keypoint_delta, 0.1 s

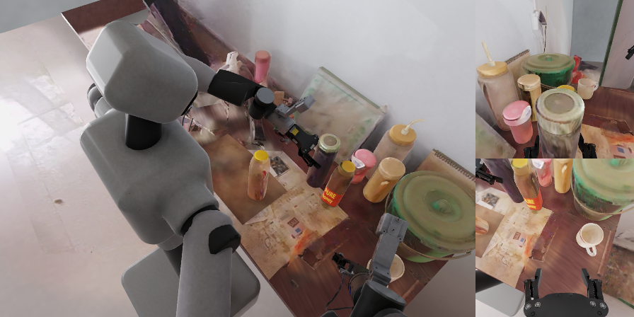R 276 715 211, 25 83 50, 86 4 -51, 70. L 270 784 570, 74 37 -56, -61 0 -79, 65. Camera 937, 0 81 59, 100 0 0

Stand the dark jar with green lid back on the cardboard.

L465501510512500515489499485
